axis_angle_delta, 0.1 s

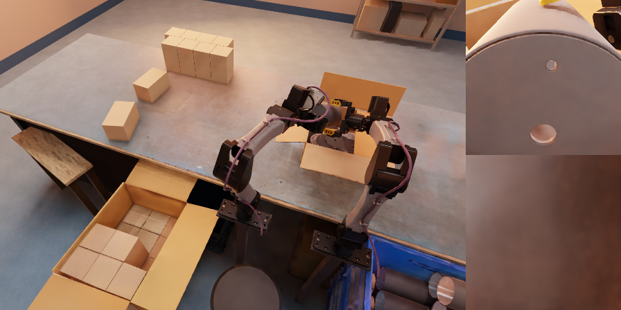R 403 -11 255, 23 94 -26, -57 -9 -82, 92. L 346 47 285, 75 -43 -50, -47 -88 5, 93. Camera -488 50 975, 60 23 -77, 36 -93 0

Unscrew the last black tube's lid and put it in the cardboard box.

right position: 0.0 0.0 0.0; rotation: -0.45 -0.15 0.88 0.1; gripper: 6.0
left position: 0.2 0.1 0.2; rotation: -0.62 -0.05 0.78 0.3; gripper: 9.3
